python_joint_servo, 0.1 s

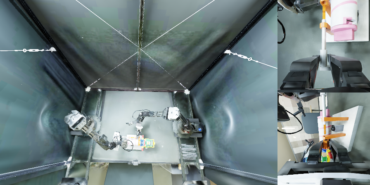R joints -13 33 10 77 76 -44, -104 -8 102, -92 21 -32, 32 -6 -95, 18. L joints -37 2 32 38 57 -54, -109 141 108, 36 -38 -85, -92 3 -40, 14. Camera -196 16 1252, 43 -2 -90, 1 -100 3
right.servo_j([-0.224, 0.578, 0.182, 1.347, 1.318, -0.762])
right.gripper.move(0.018)
left.servo_j([-0.647, 0.043, 0.550, 0.670, 0.991, -0.938])
left.gripper.move(0.014)

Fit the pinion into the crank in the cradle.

right.servo_j([-0.231, 0.577, 0.173, 1.347, 1.321, -0.762])
right.gripper.move(0.000)
left.gripper.move(0.000)
